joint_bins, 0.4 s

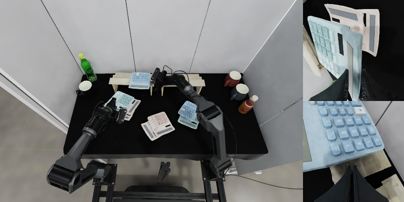R joints 25 126 -110 30 38 -61, 505 16 131, 45 59 -67, 88 -43 21, 0. L joints -20 66 -51 16 46 87, 296 247 168, 55 -1 -83, -76 40 -51, 16. Camera -128 41 985, 50 -1 -87, -3 -100 -1

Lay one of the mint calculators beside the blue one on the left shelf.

128 128 128 129 128 128 0 138 155 97 144 134 99 0
